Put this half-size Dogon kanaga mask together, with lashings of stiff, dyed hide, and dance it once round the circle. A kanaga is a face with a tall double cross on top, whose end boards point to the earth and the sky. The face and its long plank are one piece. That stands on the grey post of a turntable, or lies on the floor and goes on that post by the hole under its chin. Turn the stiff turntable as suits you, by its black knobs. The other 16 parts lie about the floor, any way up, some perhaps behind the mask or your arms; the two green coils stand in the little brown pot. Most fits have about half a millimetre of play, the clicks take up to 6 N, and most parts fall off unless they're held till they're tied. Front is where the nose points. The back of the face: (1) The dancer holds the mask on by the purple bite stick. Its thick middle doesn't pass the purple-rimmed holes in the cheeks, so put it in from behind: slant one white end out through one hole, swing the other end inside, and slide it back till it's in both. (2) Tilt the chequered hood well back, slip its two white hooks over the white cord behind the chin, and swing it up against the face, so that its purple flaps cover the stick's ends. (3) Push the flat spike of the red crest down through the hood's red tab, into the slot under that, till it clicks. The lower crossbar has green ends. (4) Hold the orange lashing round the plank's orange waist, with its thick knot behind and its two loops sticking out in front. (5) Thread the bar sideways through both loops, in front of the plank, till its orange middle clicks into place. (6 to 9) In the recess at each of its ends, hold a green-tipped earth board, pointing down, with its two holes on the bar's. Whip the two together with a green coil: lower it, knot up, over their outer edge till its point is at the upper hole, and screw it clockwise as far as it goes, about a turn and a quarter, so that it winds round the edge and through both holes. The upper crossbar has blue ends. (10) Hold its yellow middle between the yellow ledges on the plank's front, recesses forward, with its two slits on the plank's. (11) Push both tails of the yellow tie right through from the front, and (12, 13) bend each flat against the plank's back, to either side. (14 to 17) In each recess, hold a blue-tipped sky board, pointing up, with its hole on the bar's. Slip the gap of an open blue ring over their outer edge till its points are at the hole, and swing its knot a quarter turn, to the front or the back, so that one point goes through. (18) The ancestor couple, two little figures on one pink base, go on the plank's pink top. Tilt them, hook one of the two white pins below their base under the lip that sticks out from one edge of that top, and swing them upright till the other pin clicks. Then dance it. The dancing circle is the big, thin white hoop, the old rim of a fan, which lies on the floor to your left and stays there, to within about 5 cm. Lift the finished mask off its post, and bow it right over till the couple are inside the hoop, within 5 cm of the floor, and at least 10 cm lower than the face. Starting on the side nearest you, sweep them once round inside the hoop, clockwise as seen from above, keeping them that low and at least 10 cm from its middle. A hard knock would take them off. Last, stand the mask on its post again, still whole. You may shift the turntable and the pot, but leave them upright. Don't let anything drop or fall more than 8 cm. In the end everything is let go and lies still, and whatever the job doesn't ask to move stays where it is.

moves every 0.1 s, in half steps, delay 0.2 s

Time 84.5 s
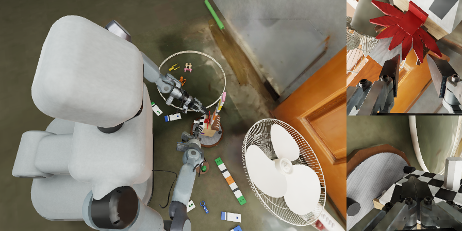C568 R539796353519560578512420559000e500712217 L551763361584534457513564575034e429675421

L470488513
L476490508
L480492506
L484494506
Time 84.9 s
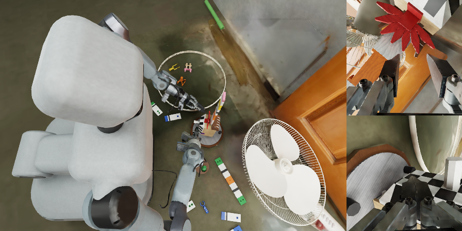C568 R539796353519560578512420559000e500712217 L545760364583534457513564576034e427669424

L488494504
L488494504
L488494504
L488494504
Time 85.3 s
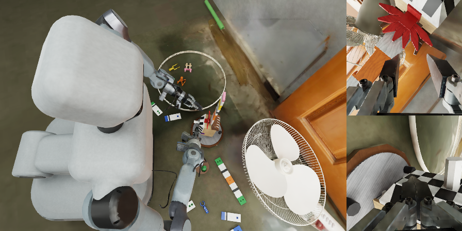C568 R539796353519560578512420559000e500712217 L542759365583534457513564575034e427665425

L492496502
hold
hold
hold
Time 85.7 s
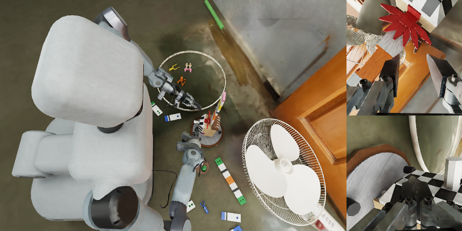C568 R539796353519560578512420559000e500712217 L540759366583534457513564575034e427663426

hold
R492498500
R482496500
R467472469
R453452435
R459468455
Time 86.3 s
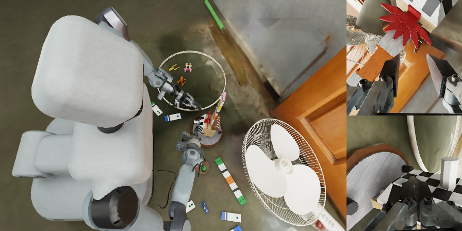C568 R539794352521559578512419558000e499711215 L540758366583534457513564575034e427663426

R472486497
R480498506
R484504500
R484506500
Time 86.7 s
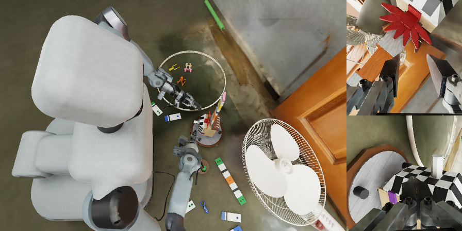C568 R535789345521559578512419558000e497708206 L540758366583534457513564575034e427663426

R484506500
R484508500
R484508500
R484506500
R484506500
R484508500
R484508500
R484506500
R484506500
R484508498
R484508498
R484506500
R484506500
R484506500
R484506500
R484508500
R486506500
R490504500
R490504500
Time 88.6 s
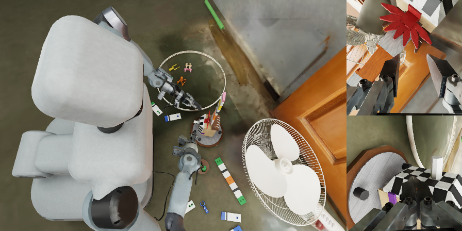C568 R535789345521559578512419558000e497708206 L540758366583534457513564575034e427663426

R490504500
R488504500500498504500e498500500
R484498504504500508500e498500500
R480492510508502512500e498500498
R472486517512502516500e496502500
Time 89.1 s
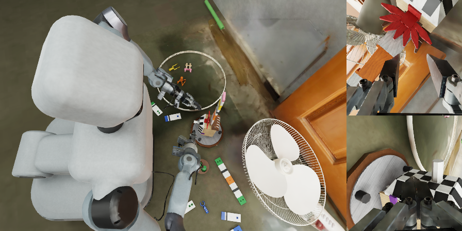C568 R533789346519559578514419558000e497709206 L540758366583534457513564575034e427663426

R464482521514502522500e494502498
R460474523519504528500e494502498
R462464527523506530500e494502498
R464456527525508534500e492502496
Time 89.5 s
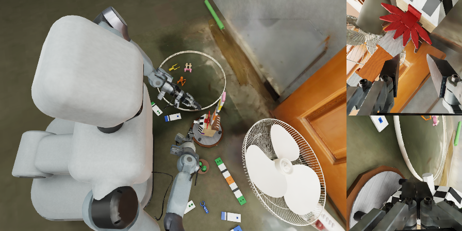C568 R527785350513553584526417549000e496709206 L540758366583534457513564575034e427663426

R466450527529512537500e492502496
R476440526531514539500e492502496
R484438522531516539500e490502496
R500432518533520541500e490502496
